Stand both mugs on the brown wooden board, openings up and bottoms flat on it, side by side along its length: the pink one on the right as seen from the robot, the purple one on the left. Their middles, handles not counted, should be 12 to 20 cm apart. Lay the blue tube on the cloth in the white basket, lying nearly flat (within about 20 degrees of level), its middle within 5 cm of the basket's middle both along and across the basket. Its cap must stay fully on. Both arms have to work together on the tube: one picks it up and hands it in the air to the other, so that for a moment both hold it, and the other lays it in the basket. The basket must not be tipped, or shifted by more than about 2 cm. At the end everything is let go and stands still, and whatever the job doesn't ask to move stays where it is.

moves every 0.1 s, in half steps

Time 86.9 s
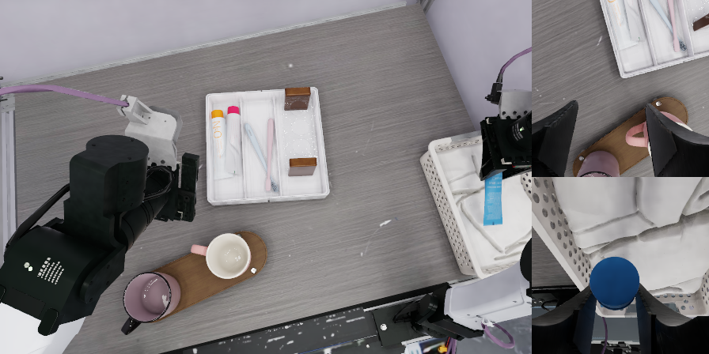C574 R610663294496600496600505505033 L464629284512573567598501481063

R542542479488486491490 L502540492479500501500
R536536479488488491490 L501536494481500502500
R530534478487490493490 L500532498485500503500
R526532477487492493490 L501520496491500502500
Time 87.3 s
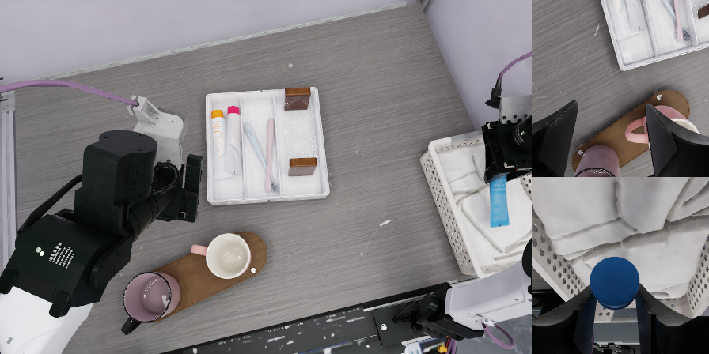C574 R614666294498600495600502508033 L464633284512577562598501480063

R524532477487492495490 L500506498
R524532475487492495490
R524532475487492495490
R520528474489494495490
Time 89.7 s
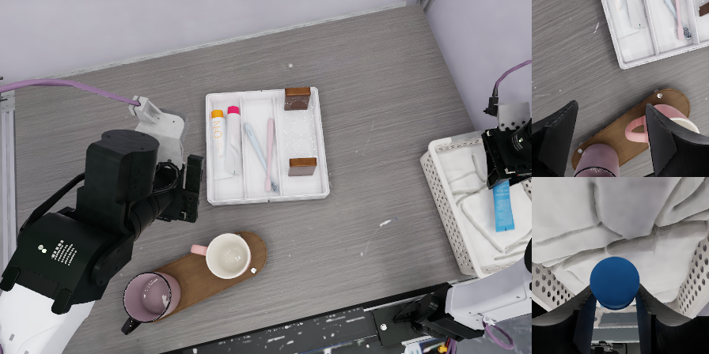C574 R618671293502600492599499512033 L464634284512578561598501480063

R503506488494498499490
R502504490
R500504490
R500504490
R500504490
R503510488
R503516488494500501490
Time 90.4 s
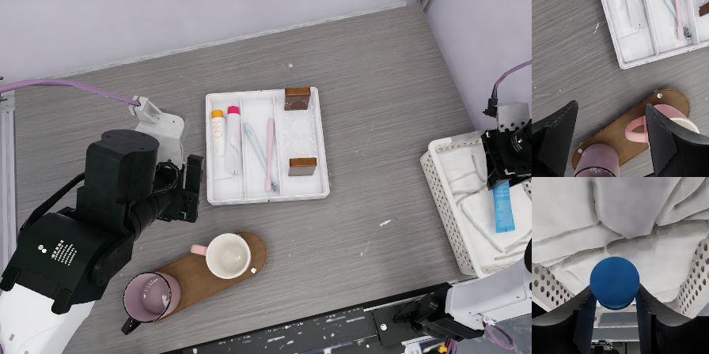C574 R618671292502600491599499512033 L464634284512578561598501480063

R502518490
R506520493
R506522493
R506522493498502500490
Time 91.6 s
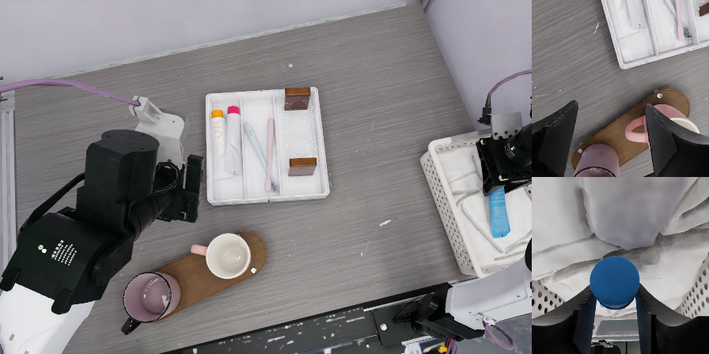C574 R619676290503599489599499512033 L464634284512578561598501480063

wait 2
R499500504502500500521
R499502504502500500521
R499502504502500500520
hold
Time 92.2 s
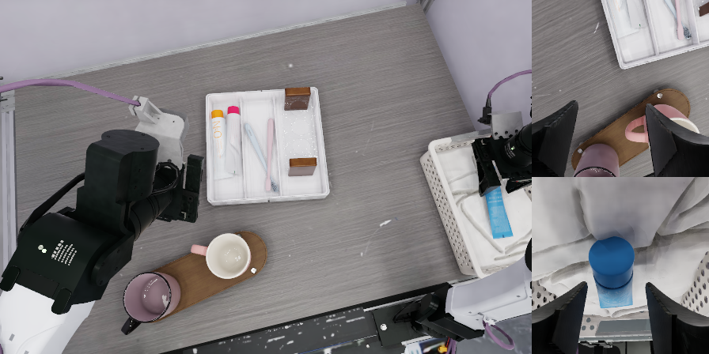C574 R619676290503599489599498512052 L464634284512578561598501481063

hold
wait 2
R498482502
R498464500
R498432502
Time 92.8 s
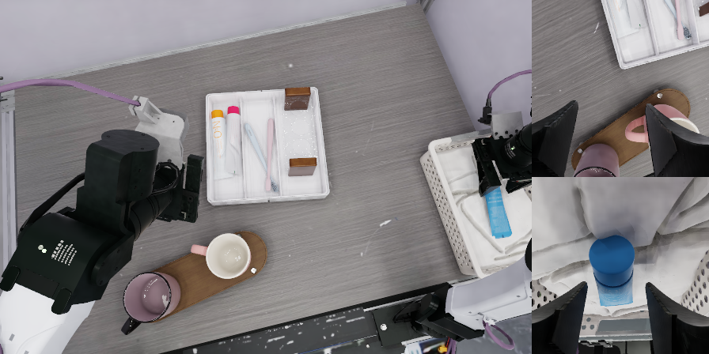C574 R619675290503599489599498512052 L464634284512578561598501481063

R496400501
R477380503512500503500
R454376494519500506500
R427382485531500509500
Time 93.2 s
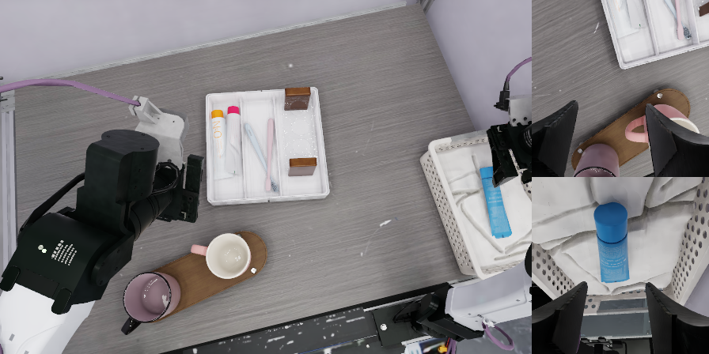C574 R618662292503600495599497512052 L464634284512578561598501481063

R408386489540500511500
R408404497540502511500
R418428498534502512500
R444464495516504512500
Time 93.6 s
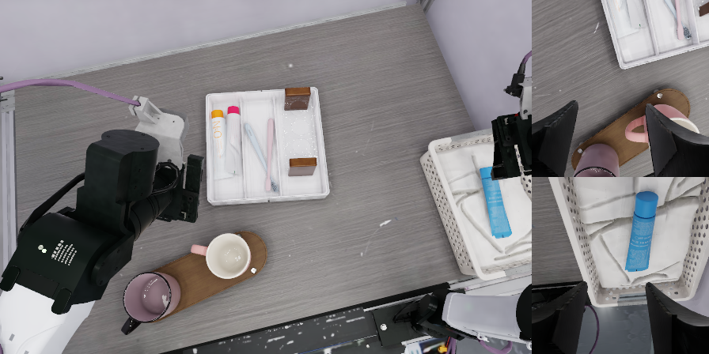C574 R607647292501599517599496513052 L464634284512578561598501481063

R464490494504504511500
R479500495500504508500
R485502494499504506500
R485502494499502506500
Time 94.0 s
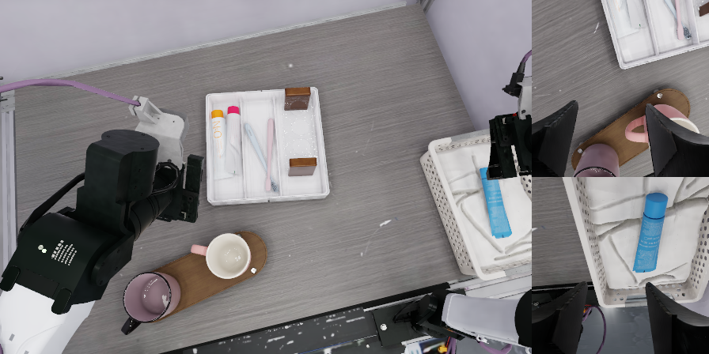C574 R606647292500598518599498512052 L464634284512578561598501481063

R486498497
R486498497
R488498497
R489498495
R489498495
R489498495
R489498495
R489498495
R489498495
R491498496
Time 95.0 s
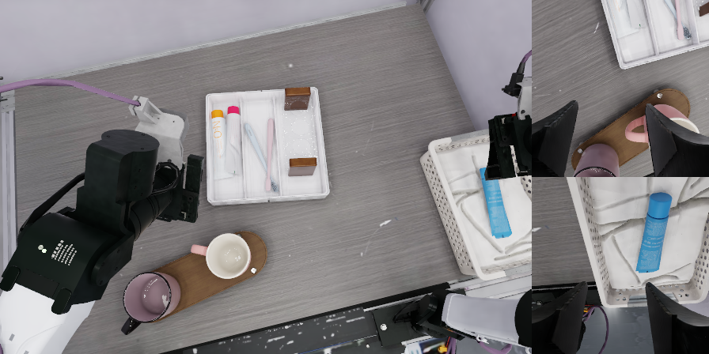C574 R605647292498598517599500511052 L464634284512578561598501481063

R492498498
R494498499
R496498499
hold
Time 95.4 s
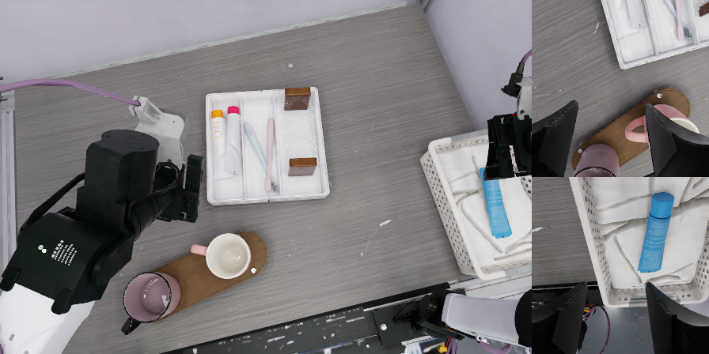C574 R604647291498598517599500511052 L464634284512578561598501481063

hold
hold
hold
hold
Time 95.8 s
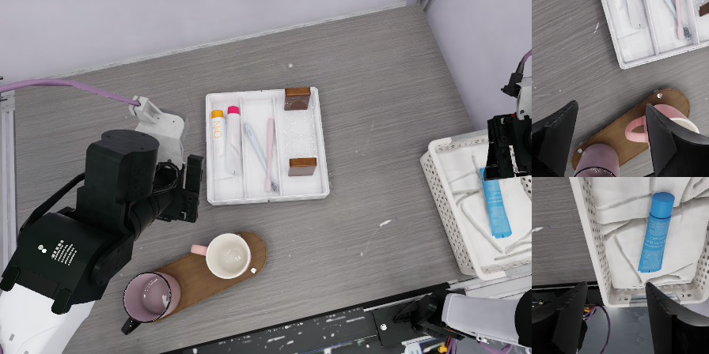C574 R604647291498598517599501511052 L464634284512578561598501481063

hold
hold
hold
hold
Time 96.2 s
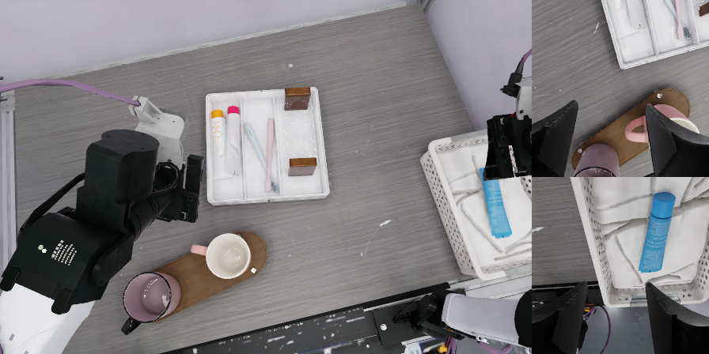C574 R604647291497598517599501511052 L464634284512578561598501481063

hold
hold
hold
hold
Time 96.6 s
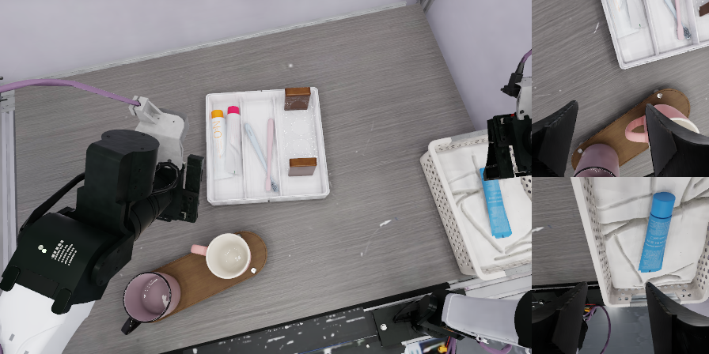C574 R604647291498598517599501511052 L464634284512578561598501481063

done
